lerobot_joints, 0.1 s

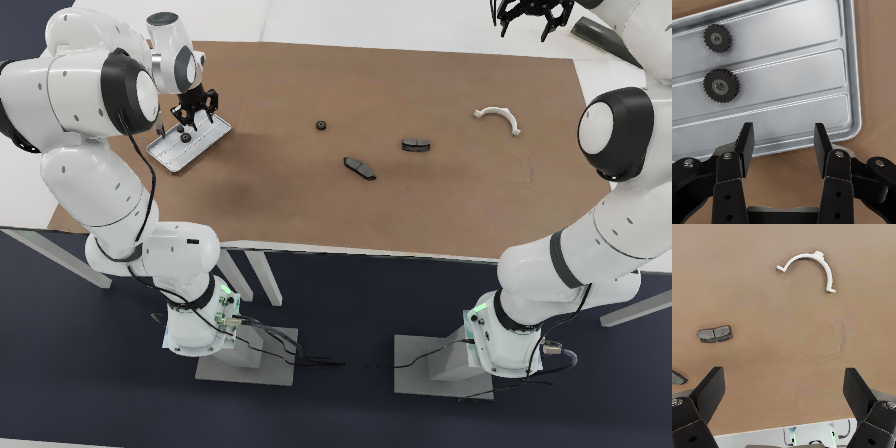R joints -1 1 5 -92 -1 91 14, 558 -365 350, -5 -2 -100, -15 -99 3, 88. L joints 0 1 4 -136 3 138 -36, 491 478 59, -2 3 -100, 66 -75 -4, 51. Camera -285 29 969, 45 2 -89, 6 -100 1
{"right_j1.pos": -1.3, "right_j2.pos": 1.5, "right_j3.pos": 4.7, "right_j4.pos": -91.9, "right_j5.pos": -0.9, "right_j6.pos": 91.0, "right_j7.pos": 14.0, "right_grip.pos": 100, "left_j1.pos": -0.2, "left_j2.pos": 1.2, "left_j3.pos": 3.9, "left_j4.pos": -136.1, "left_j5.pos": 2.6, "left_j6.pos": 137.9, "left_j7.pos": -35.6, "left_grip.pos": 57}

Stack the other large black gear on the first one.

{"right_j1.pos": -1.3, "right_j2.pos": 1.5, "right_j3.pos": 4.7, "right_j4.pos": -91.9, "right_j5.pos": -0.9, "right_j6.pos": 91.0, "right_j7.pos": 14.0, "right_grip.pos": 100, "left_j1.pos": 3.3, "left_j2.pos": -0.7, "left_j3.pos": 7.4, "left_j4.pos": -139.1, "left_j5.pos": -0.5, "left_j6.pos": 139.7, "left_j7.pos": -25.4, "left_grip.pos": 57}
